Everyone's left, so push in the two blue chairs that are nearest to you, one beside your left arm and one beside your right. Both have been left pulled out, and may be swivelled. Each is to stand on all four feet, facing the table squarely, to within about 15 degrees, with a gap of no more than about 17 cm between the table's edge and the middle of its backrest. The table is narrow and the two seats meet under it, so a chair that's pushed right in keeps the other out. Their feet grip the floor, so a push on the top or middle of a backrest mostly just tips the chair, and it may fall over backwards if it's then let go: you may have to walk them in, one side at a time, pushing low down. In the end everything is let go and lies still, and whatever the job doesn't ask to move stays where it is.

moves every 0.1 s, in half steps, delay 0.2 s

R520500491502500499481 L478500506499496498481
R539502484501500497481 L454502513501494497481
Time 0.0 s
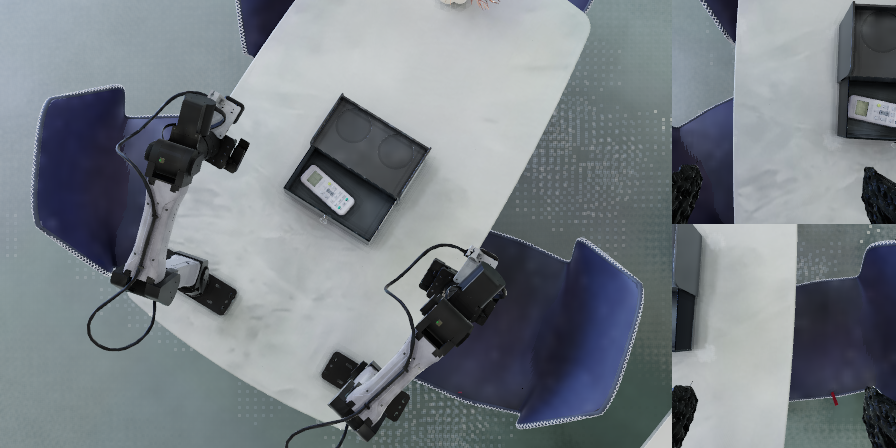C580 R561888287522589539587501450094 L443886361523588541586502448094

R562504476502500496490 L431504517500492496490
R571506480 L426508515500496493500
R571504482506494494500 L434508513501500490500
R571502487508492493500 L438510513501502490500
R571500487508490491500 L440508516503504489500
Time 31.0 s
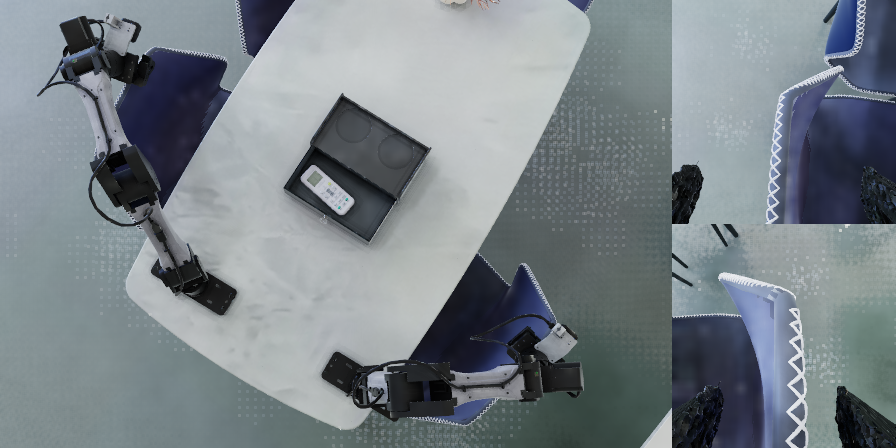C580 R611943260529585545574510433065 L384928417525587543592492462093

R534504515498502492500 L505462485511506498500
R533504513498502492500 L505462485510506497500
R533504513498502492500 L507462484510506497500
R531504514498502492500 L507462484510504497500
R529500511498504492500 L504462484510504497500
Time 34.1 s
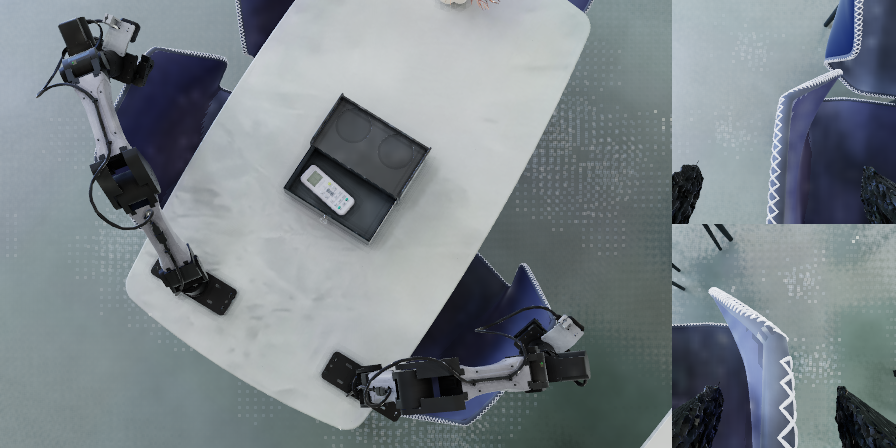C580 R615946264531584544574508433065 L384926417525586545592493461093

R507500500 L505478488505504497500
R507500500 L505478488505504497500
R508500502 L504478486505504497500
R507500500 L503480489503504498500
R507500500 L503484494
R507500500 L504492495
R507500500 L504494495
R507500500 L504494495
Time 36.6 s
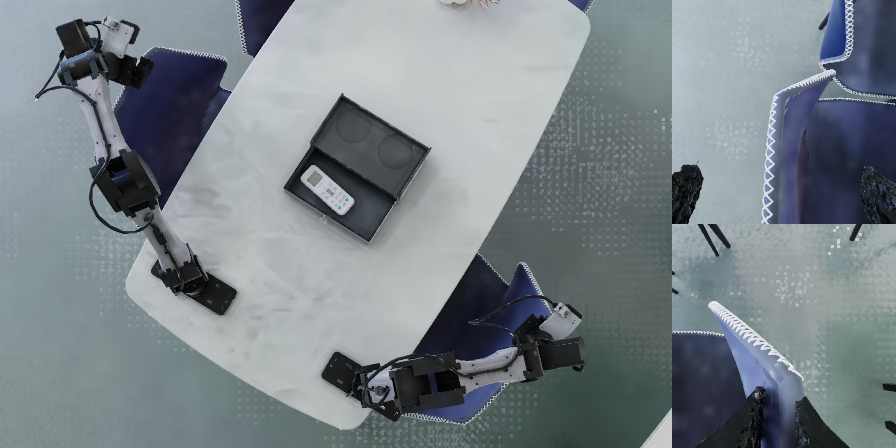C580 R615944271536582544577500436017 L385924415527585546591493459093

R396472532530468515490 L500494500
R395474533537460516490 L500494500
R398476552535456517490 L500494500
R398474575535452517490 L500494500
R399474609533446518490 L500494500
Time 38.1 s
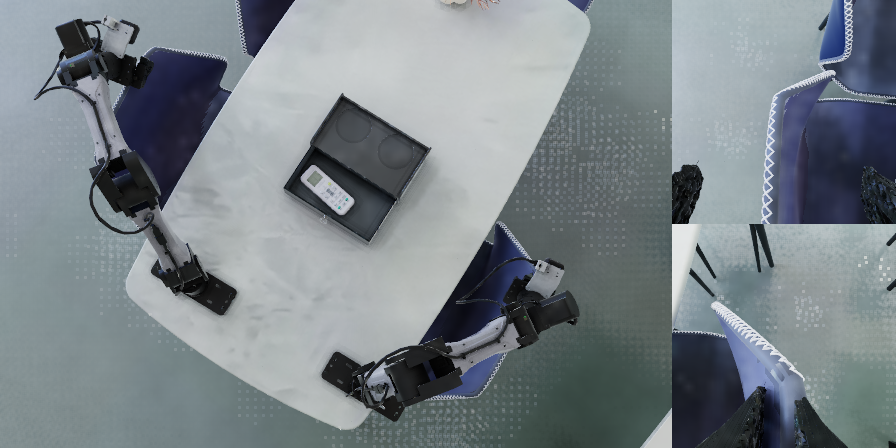C580 R608940296526578557591499460016 L385923415527585546591493459093

R499524505492520526490
R512526493493520525490
R517528481499514522490
R529532470499510519490
R516526472500508516490
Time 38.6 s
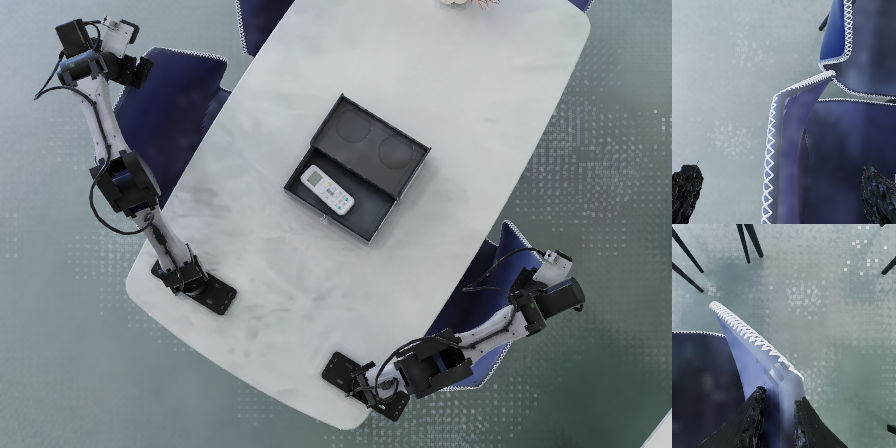C580 R615944296528582550587500451016 L385923415527585546591493459093

R499526482499508514490
R496532486497506511490
R495524487497506511540
R496516486497506511540
R496496481496506509540
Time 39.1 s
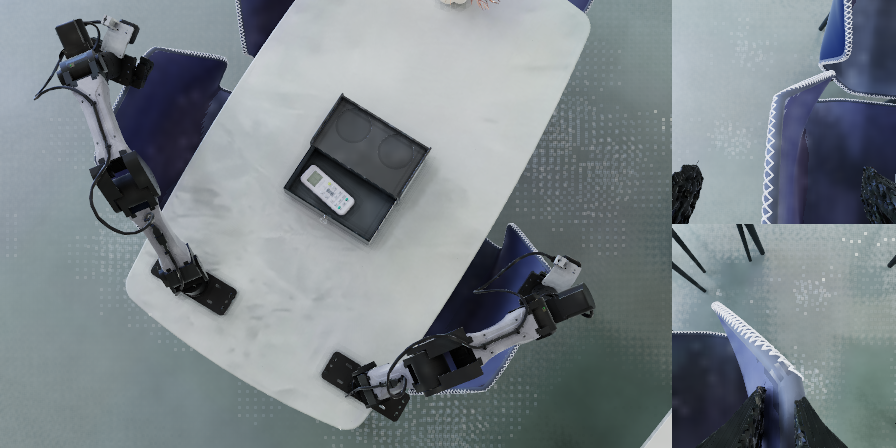C580 R617945295525582551587504451025 L385923415527585546591493459093

R495468475497504506540
R491430461497504506534
R487398445497504506515
R474370432
R459350429
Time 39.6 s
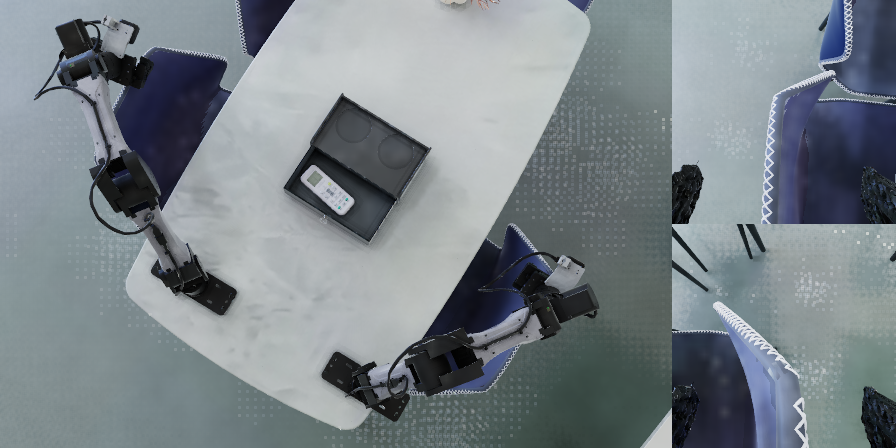C580 R618941293523584549585507448093 L385923415527585546591493459093

R447378441
R442414452499494505500
R447466468499492510500
R457494478501492509500
R468502484501494506500
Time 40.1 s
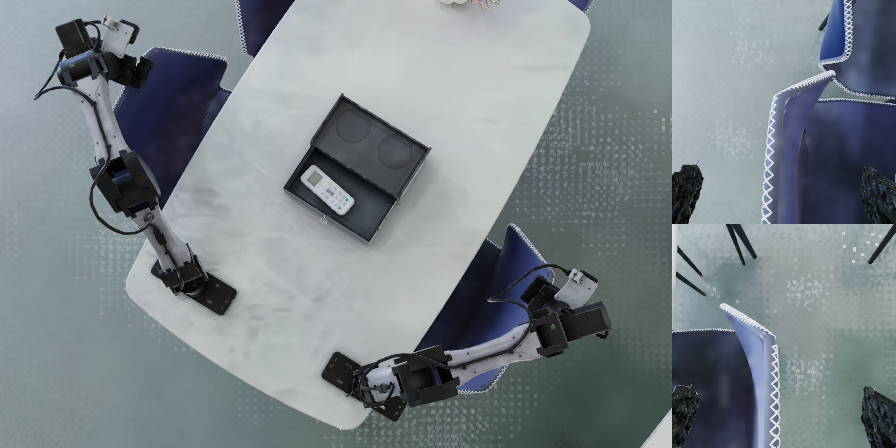C580 R616921284526584547584504446093 L385923415527585546591493459093

R471506487502494503500
R471510487502496503500
R476506486
R482494489504496500500
R488484491505496497500
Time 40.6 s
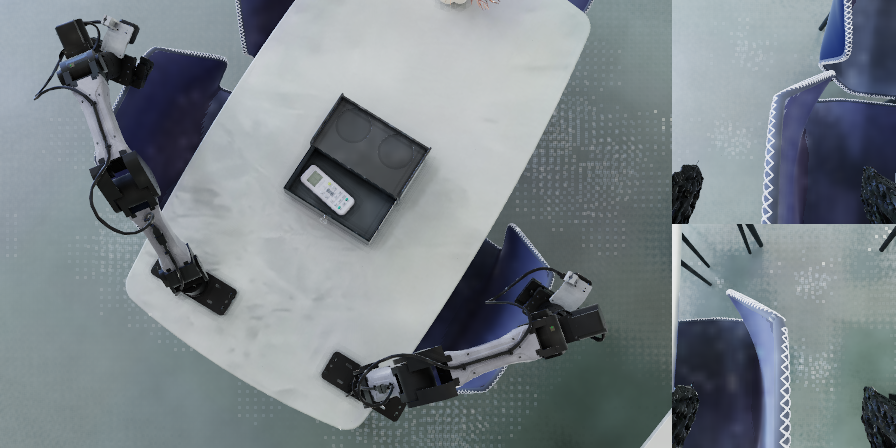C580 R613925283522586546584507447093 L385923415527585546591493459093

R488482491506496494500
R489482493506496494500
R489482493506496494500
R489484493505496497500
R486484492505496497500
R486484492505496497500
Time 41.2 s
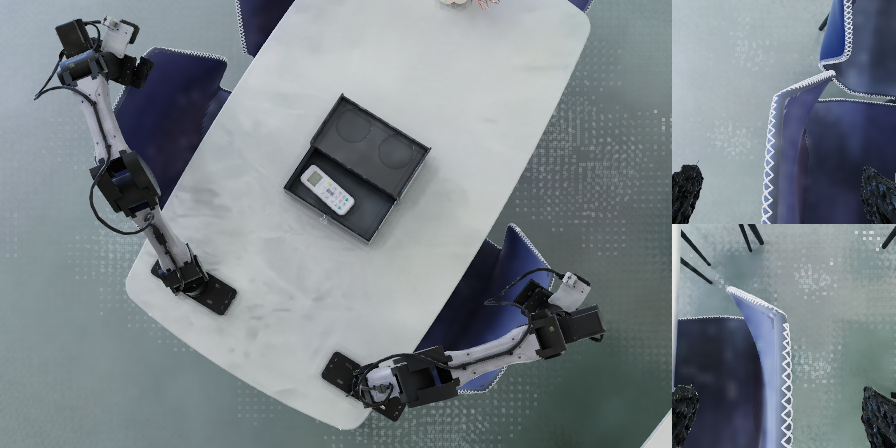C580 R613925283522586546584507447093 L385923415527585546591493459093

R486484492505496497500
R486484492505496497500
R486484492505496497500
R489486493505496497500
R492490498
R496498500
R496504500
R496504500
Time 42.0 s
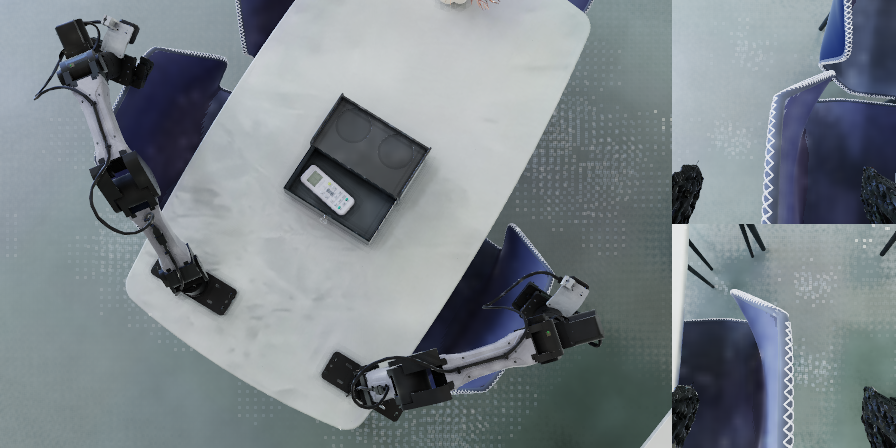C580 R612923282523584549585507448093 L385923415527585546591493459093

R497504499
R497504499
R497504499
R497504499
R497504499
R497504499
R497504499
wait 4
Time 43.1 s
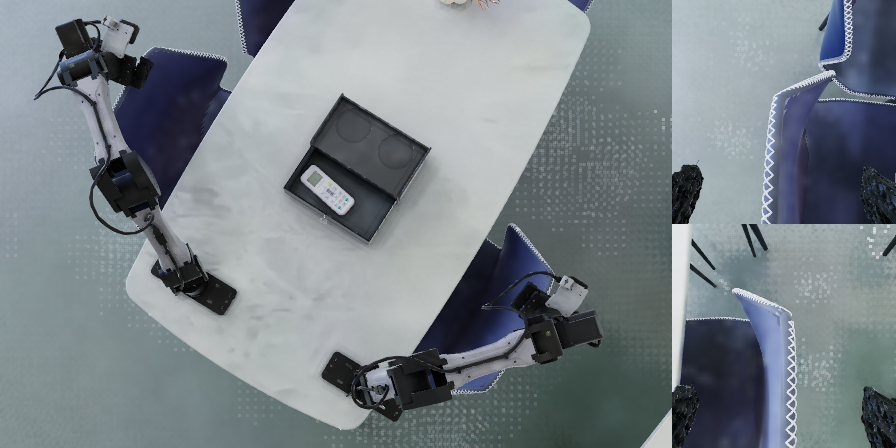C580 R612923282523584549585507448093 L385923415527585546591493459093

hold
hold
hold
hold
hold
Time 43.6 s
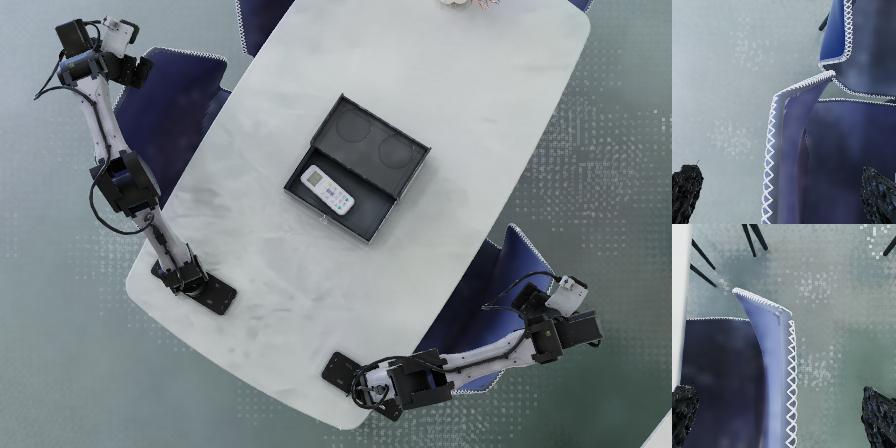C580 R612923282522584549585507448093 L385923415527585546591493459093

hold
hold
hold
hold
hold
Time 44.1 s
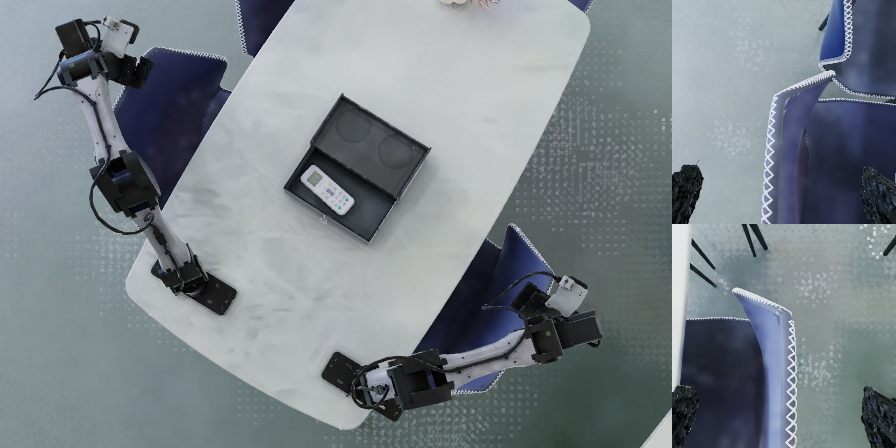C580 R612923282522584549585507448093 L385923415527585546591493459093

done
